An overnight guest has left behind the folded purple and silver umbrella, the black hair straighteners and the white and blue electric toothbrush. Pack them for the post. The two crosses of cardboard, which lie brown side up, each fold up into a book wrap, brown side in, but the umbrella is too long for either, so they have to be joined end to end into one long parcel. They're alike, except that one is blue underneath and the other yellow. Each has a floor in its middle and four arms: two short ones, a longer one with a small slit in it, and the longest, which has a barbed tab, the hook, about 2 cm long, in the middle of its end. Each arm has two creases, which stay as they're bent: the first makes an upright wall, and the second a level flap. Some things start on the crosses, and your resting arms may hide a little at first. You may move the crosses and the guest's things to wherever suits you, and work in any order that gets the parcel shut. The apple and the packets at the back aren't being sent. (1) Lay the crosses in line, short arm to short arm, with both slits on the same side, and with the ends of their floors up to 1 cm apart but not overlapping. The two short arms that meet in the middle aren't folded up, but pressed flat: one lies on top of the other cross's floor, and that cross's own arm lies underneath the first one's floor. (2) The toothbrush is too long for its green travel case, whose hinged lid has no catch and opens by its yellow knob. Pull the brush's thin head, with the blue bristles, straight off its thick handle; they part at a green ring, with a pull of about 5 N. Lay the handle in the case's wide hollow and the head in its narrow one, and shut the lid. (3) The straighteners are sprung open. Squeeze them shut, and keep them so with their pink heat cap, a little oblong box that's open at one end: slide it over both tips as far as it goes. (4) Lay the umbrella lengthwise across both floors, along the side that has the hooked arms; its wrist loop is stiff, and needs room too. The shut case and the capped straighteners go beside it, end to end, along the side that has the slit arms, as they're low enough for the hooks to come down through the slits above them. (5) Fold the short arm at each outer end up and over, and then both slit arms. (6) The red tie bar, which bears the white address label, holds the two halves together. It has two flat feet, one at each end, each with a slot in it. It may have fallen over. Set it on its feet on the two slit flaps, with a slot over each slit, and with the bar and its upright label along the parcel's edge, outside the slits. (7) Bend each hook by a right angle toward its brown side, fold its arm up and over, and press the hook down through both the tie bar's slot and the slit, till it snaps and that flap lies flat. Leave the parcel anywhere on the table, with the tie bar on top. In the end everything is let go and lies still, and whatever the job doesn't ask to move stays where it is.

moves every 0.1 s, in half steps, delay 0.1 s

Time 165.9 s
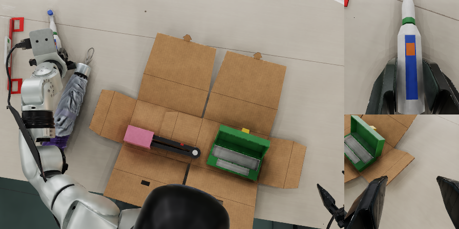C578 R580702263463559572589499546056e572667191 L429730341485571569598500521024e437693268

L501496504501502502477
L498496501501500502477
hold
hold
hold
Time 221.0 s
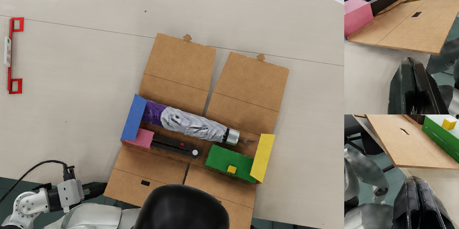C578 R540724239433538563568499573000e563675182 L468728259592528526527500404000e426681221

R483470512 L521470506500506500500
R495446516500490500500 L511448513498502507500
R502428527505486503500 L509430520500500513500
R506420536507474502500 L511422528502510512500
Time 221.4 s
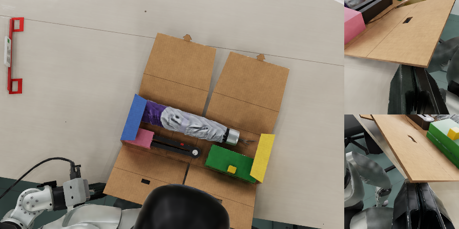C578 R537720240431540560566501575000e565670183 L470724258592533521523498403000e424675223

R507422542507466502500 L514420537505518509500
R511430551507470502500 L516424547507528502500
R514438554507478502500 L515426552508532497500
R517446558504490501500 L518434559509524495500
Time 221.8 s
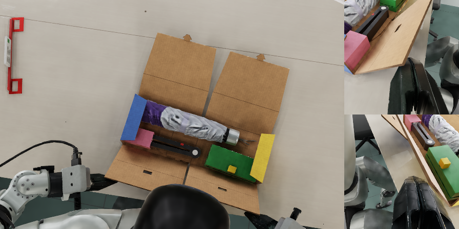C578 R539708246420539546550501586000e572662192 L472712262592539507509498400000e422661230

R519454559 L516440562507514496500
R523466564 L516452562505506496500
R525476570 L516458562
R525492570504504501500 L516470566
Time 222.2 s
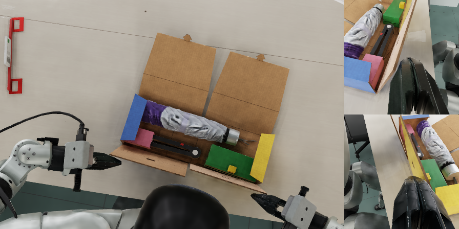C578 R541702256418539542546501589000e575658201 L475704270592538497498498400000e422659239

R528504566503508501500e503456632 L516476573506496498500
R531514561506520500500 L516490575506496498500
R535510566515534499500 L514500573506494498500
R525522563514526498500 L511512566506480498500
